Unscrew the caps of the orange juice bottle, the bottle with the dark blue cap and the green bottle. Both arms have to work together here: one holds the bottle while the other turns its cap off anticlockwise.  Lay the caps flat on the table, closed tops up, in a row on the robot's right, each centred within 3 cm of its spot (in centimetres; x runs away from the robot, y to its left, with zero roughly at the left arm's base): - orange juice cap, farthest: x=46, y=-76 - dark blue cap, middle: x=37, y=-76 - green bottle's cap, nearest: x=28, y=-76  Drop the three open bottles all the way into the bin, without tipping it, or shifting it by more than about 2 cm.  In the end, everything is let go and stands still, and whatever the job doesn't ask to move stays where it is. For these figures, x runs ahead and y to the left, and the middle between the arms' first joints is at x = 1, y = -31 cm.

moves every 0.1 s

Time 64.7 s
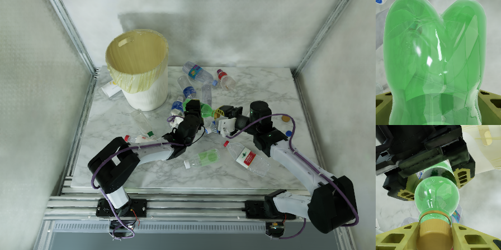C562 R532684359424534555504417556029 L517691376529521593482405527055

R555493475492511496490 L499492502500501500490
R568508474478522497490 L495484504499501501490
R577529475461533499490 L487463510498500501490
R583539478452542501490 L481439516498500500490
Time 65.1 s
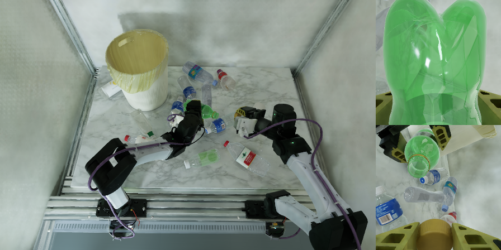C562 R552680356438541567518424563029 L517689375532525591485406531055

R587541478448549504490 L476418522498500499490
R589542475448553505490 L473414522497500500490
R589543471448555507490 L470425520493500502490
R588544469448556508490 L467437520490501504490
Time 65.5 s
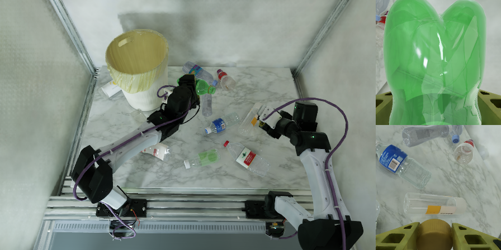C562 R581685356472567568559456568029 L510659384533522592480407529055

R586546467449556509490 L460448523489499505490
R583543464451556509490 L454454526488498504490
R579545463453555509490 L448467531488496504490
R575547462455554508490 L445482536487495504490
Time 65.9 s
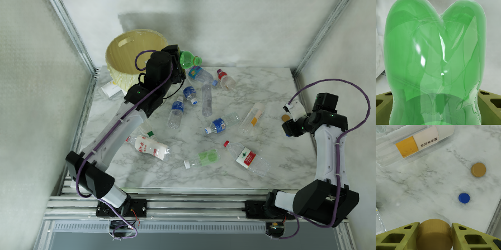C562 R610696354497590543592486535029 L494635393529525592477408532055

R562560462459548508490 L441501540486493504490
R551568463463542507490 L439507542487492503490
R530576467470530505490 L436512543489491501490
R517581472476521504490 L435513543491490500490
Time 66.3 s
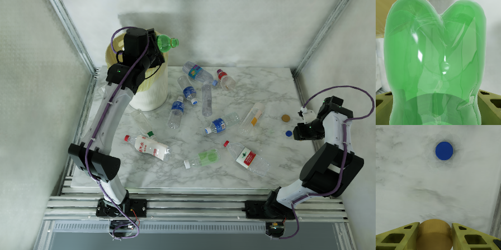C562 R627717350502599513600498500029 L473634407519534592475411538055

R506572476483513502490 L435514542493490500490
R504561480488510501490 L437514541495490499490
R503542483492507500490 L446512536496491499490
R502530485494505500490 L454511531497492499490
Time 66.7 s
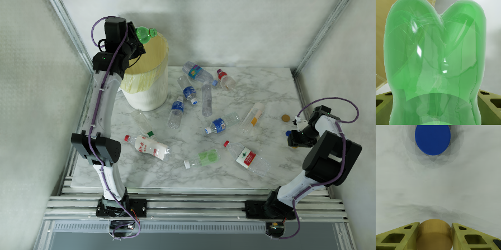C562 R629733349502600506600498492029 L454638420509538592469413539055

R500523483494503501490 L467507523498494499490
R498520479493503502490 L476506516498496500490
R496517477492502502490 L485504510499497500490
R495515476491502503490 L488503507
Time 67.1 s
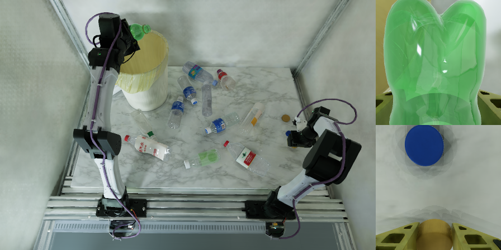C562 R630735350504600508600497492029 L449638423506539592468414539055

R495513475491502503490 L490504506499498500533
R494513475490502503490 L490503506499498500533
R494513474490502503490 L490503506500497500528
R494513474490502504490 L489503507
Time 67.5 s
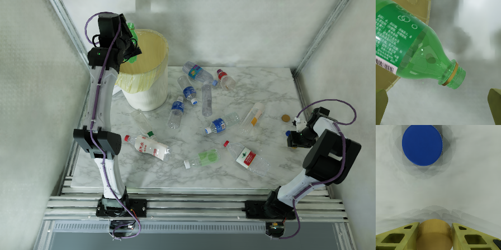C562 R630737349504600507600497491029 L448638423506539592468414539087

R494510477491502503490 L491505507
R495506483493502503490 L493504506
R495502488495501502490 L497501504
R496501492497500502490 L499496501
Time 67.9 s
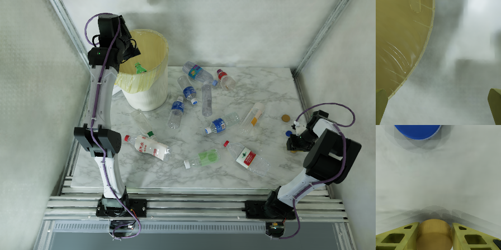C562 R629739345502600502599498490029 L447641425505541591467415541087

R497501494 L499493500
R498500497 L499494500
L499495500
L499498500
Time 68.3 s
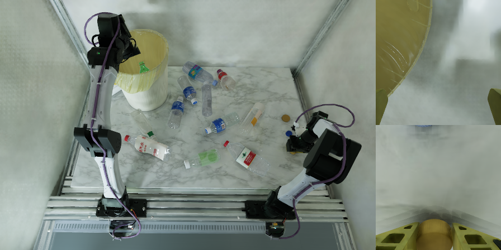C562 R628739344501600500599499490029 L447640425505540591467414540087

L499498500
L499498500
L499498500
hold
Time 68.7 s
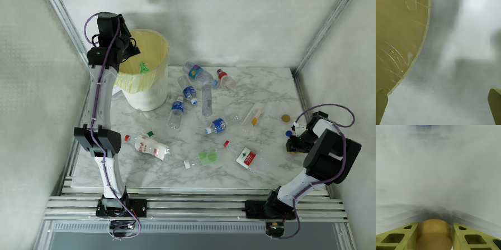C562 R628739344501600500599499490029 L447640425505540592467414539087

hold
hold
hold
hold
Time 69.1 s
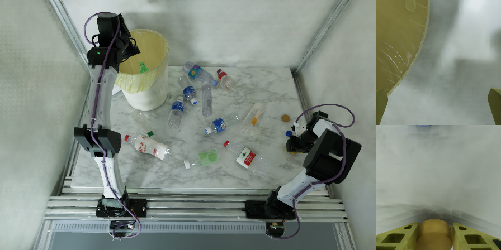C562 R628739344501600500599499490029 L447639425505539592467414539087

hold
hold
R500499501500500500520 L502499491
R501499501500500500520 L504498483
R501491501500500500517 L510494459
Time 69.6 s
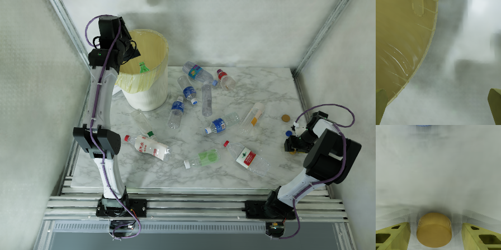C562 R628739344501600500599499490047 L446644424504543590467415542087

R501484501 L514481439
R501462504 L520469424505501499500
R502442509 L522461421507501499500
R500429519503500498500 L517470432506500499500
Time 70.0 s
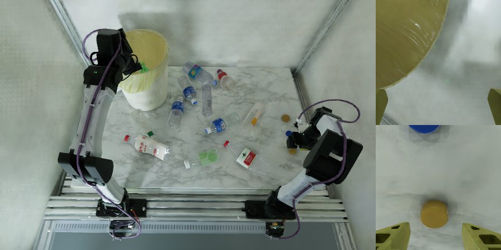C562 R629730346500600499599499490047 L452636401505540591468414540087

R495425522 L513486445
R491437520 L508500464
R487449516497501501500 L506507476497499500500
R487469508495501503500 L503509486496499501500
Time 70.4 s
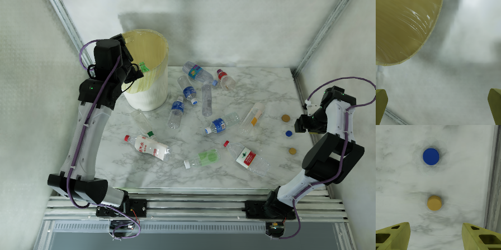C562 R630709355504600506599497490047 L454632389505537593467413536087

R489485503494502503500 L502509490496499501500
R491495499494501503500 L501507491496500501500
R493498500496501502500 L502507491496500501500
R495498502 L502507491496501500500
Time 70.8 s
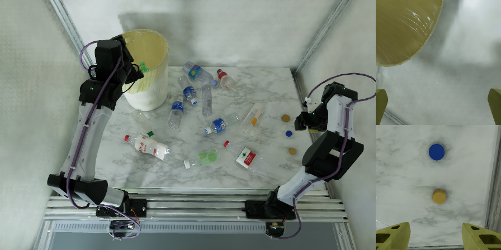C562 R628707355501600501599499490047 L454632389504537593467413536087

R496499503 L502507491496501500500
R497499504 L501507492497501500500
R497499505 L502505494
R497499505 L502504497
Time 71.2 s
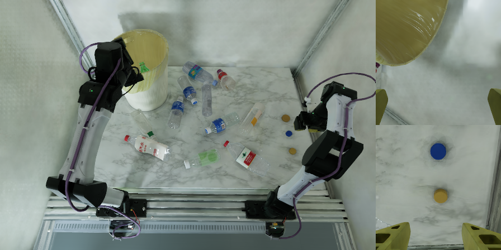C562 R628707355501600500599499490047 L454633387504539592467414538087

R498499503 L502502500
L501502501
hold
hold
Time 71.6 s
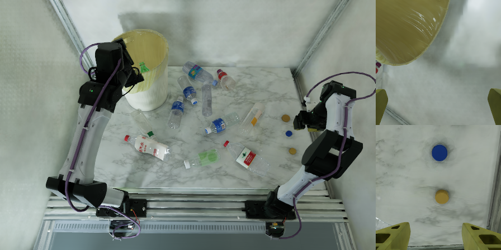C562 R627707356501600500599499489047 L455633387504539592467414539087

hold
hold
hold
hold
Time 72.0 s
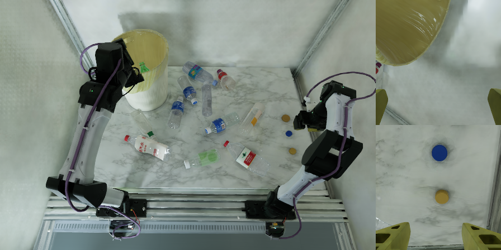C562 R627706356501600500599499489047 L455634387504540592467414539087

hold
hold
hold
hold
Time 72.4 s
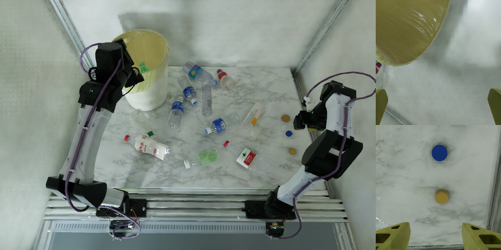C562 R627706356501600500599499489047 L455634387504540592467414539087

hold
hold
hold
hold
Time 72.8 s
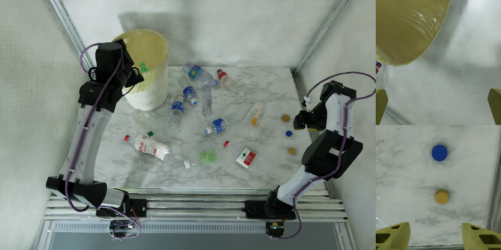C562 R627706356501600500599499489047 L455634387504540592467414539087

done
